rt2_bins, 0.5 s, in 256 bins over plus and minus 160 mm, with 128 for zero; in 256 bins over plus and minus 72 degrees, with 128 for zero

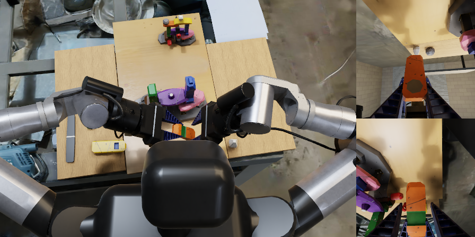R 271 -65 142, 5 38 -92, -100 8 -2, 47. L 275 -20 151, -4 -77 -64, 100 -8 3, 34. Camera -9 -1 1063, 33 -2 -94, -2 -100 1

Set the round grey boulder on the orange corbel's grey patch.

0 150 51 104 126 129 132 135 117 141 151 125 82 98 196
